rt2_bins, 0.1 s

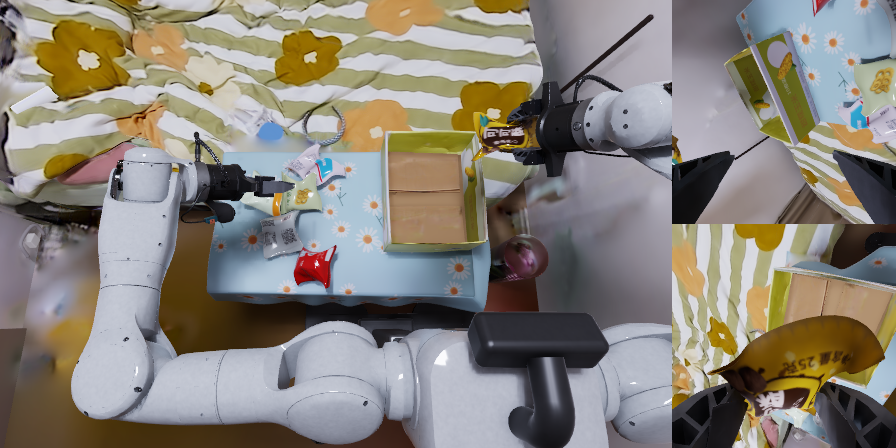R 404 -115 423, 34 27 -90, -92 -12 -38, 48. L 357 326 296, 20 -79 -58, 37 61 -70, 78. Camera 80 203 1061, 24 0 -97, 1 -100 0

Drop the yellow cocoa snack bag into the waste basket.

0 140 120 112 127 131 122 114 128 128 128 128 128 128 1
